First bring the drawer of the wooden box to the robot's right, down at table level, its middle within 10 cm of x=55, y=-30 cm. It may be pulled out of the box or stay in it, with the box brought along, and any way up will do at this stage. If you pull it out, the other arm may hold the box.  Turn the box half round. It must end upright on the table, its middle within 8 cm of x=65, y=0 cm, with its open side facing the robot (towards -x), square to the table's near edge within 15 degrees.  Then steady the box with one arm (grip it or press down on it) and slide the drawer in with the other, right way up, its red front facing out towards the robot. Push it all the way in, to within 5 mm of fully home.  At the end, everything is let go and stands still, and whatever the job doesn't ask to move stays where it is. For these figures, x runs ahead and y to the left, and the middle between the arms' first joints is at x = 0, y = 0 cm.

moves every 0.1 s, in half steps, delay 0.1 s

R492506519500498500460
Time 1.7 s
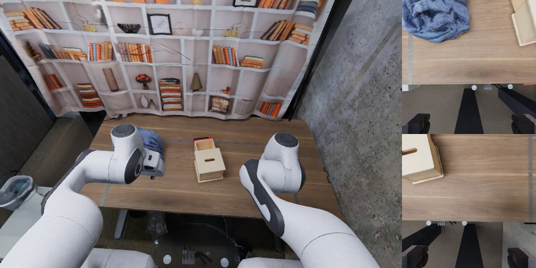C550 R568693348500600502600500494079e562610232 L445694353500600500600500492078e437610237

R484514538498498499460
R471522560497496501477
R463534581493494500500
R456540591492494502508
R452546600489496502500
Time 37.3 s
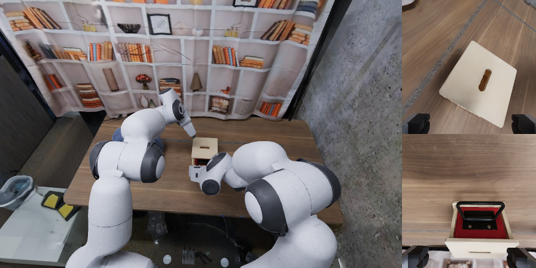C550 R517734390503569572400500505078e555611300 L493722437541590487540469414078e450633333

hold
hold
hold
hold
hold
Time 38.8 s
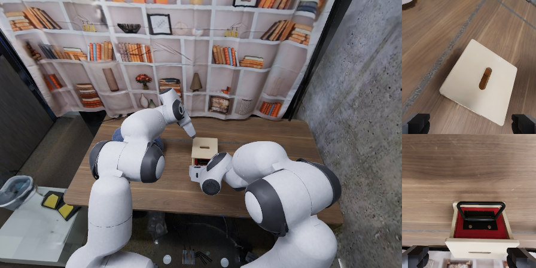C550 R517734390503570572400500505078e555611300 L493722436540590486539470413078e450633333

hold
hold
hold
hold
hold
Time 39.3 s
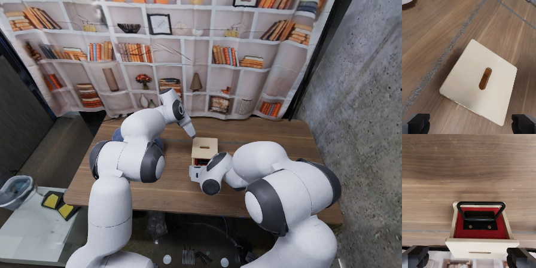C550 R517734390503570572400500505078e555611300 L493722436540590486539470413078e450633333

done
